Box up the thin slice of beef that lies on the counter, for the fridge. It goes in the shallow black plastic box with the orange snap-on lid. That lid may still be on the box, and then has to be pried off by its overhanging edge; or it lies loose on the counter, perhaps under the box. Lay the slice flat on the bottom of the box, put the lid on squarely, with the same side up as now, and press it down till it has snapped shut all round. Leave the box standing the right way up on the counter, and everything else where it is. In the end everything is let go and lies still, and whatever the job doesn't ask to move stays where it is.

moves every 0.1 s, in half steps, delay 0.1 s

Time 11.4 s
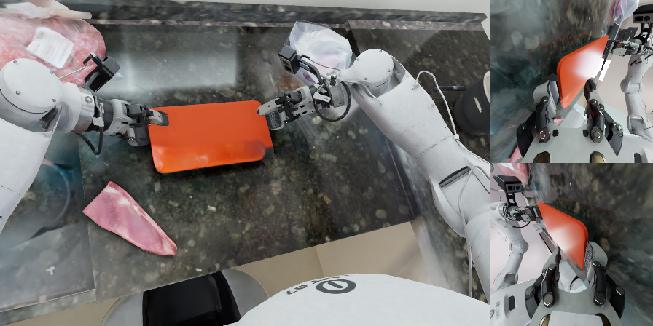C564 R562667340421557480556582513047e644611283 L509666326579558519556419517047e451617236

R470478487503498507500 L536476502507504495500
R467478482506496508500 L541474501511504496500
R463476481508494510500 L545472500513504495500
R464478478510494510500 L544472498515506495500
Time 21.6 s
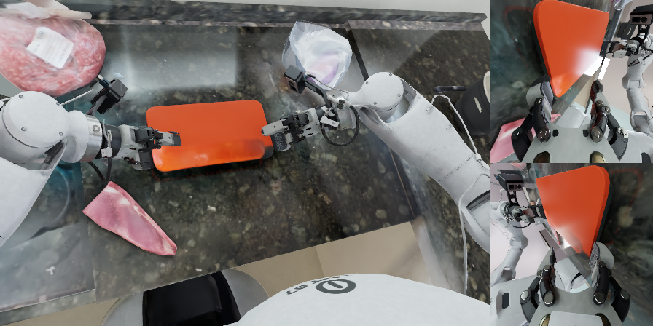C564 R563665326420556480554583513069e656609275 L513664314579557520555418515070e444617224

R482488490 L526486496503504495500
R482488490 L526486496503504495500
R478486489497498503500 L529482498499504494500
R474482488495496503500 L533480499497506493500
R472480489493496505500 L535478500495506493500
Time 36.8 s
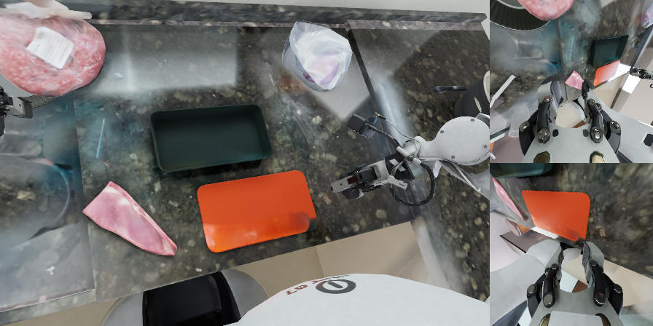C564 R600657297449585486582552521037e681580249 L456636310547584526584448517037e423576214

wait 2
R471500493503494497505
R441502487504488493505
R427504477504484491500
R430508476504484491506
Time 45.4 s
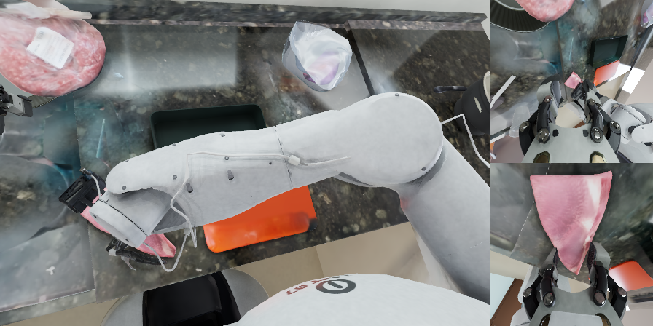C564 R501681276500600501554499584057e570579289 L456636310547584526584448517037e423576214

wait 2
R500472500
R500442500
R500424508
R505426515
R521444533502490500500
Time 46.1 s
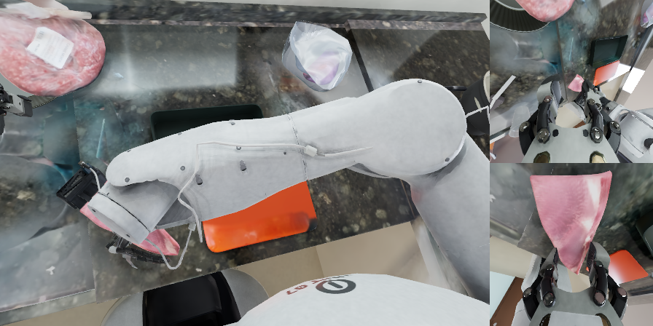C564 R502670277501600501554499584056e572573291 L456636310547584526584448517037e423576214

R532458548500478500500
R526476539500484500500e533486518
R529490543502484500500e535498518
R535498543498478502500
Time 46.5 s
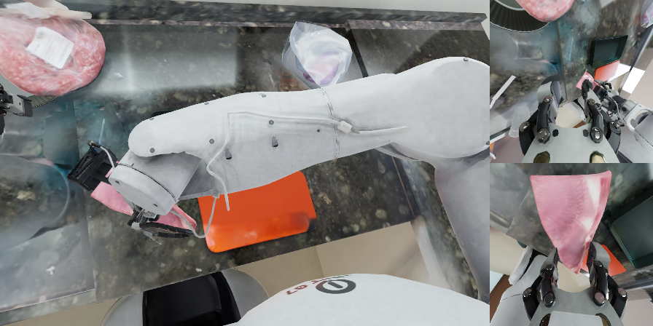C564 R507663285501600502544498590056e578567294 L456636310547584526584448517037e423576214

R544498557500476500500
R545496564502476498500
R546498562500476498500
R546498562500476500500
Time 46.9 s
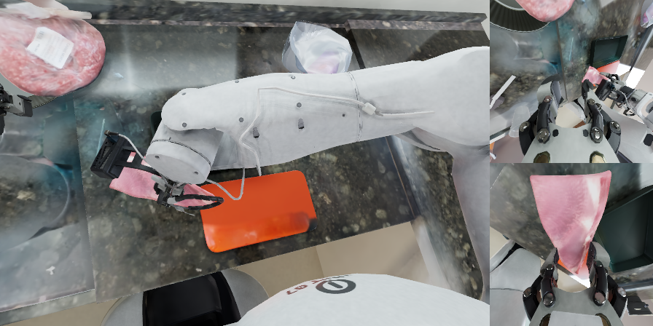C564 R515663295500600501527499596056e585565298 L456636310547584526584448517037e423576214

R530498540500488500500
R528498539500488500500e530504511
R534498549500478500500e537506510
R546500562500476500500
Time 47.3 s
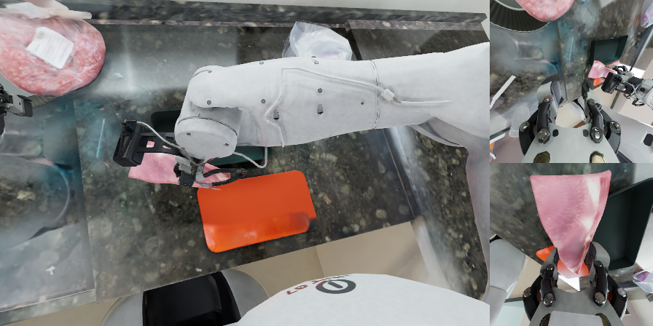C564 R522663304500600501513499599056e592564300 L456636310547584526584448517037e423576214

R528500537500488500500
R528500541500488500500
R530498548500480500500
R538498558502482500500
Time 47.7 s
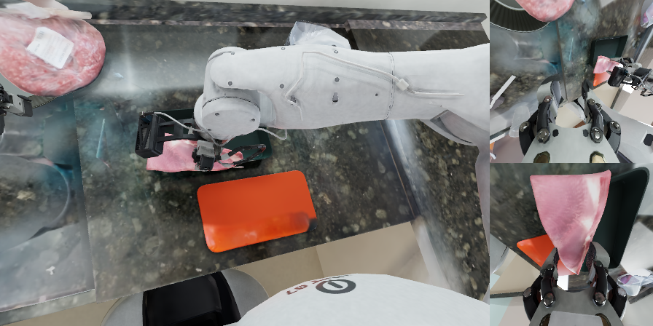C564 R529663312501600500499500600056e597564301 L456636310547584526584448517037e423576214

R527496543502486500500
R521500533502490500500
R516504528500490502500e518510504
R515506524500492500500e516512504
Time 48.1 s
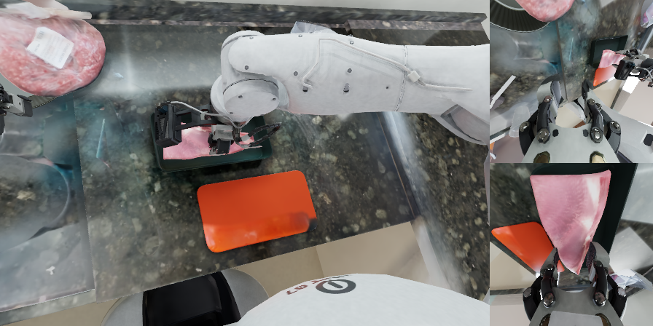C564 R534664321501600501488499599056e601563302 L456636310547584526584448517037e423576214

R511506517500496500500
R508504512500496502500
R508502512500496502500
R508504512500496500500
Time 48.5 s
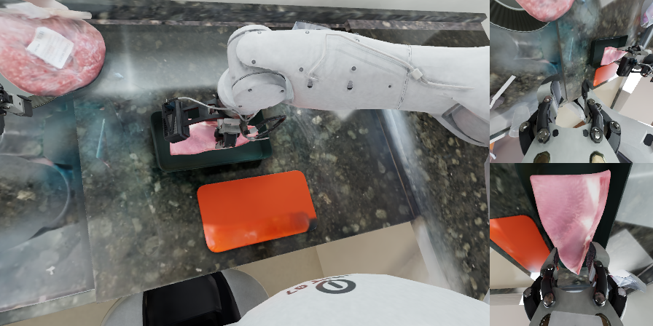C564 R537664324500600501484499599055e604565302 L456636310547584526584448517037e423576214

R508504512500494500500
R508504510
R505504505
hold
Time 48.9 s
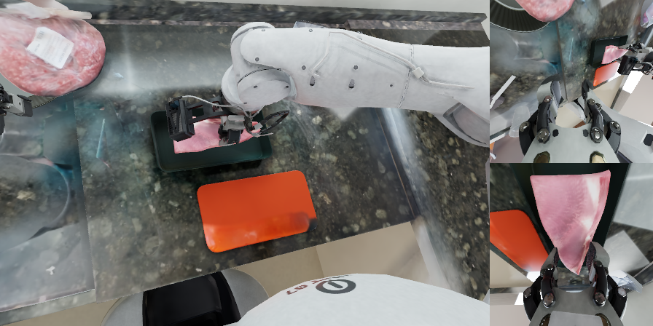C564 R538665326501600502481499598055e604565302 L456636310547584526584448517037e423576214

hold
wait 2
R500524502498498500490
R500542502
R500538498
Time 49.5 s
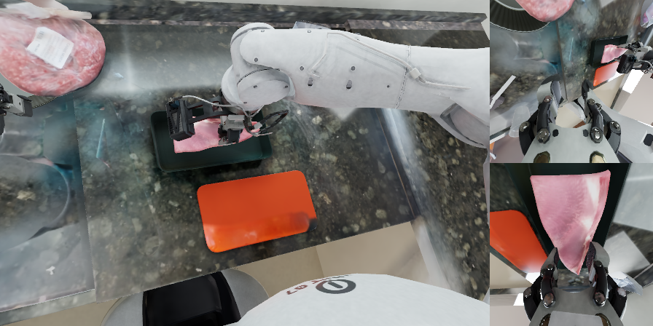C564 R538668327500600501481499598055e604566302 L456636310547584526584448517037e423576214

R499532496
R498528500
R498528498
R498522498
